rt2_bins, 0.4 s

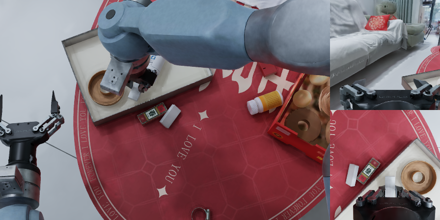R 513 -22 38, -1 1 -100, 62 79 0, 22. L 534 198 127, 94 -17 -29, -18 -98 -1, 104. Camera 164 7 1101, 26 -7 -96, -26 -97 0

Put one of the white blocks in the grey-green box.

0 129 128 118 128 128 129 255 128 128 128 128 128 128 0
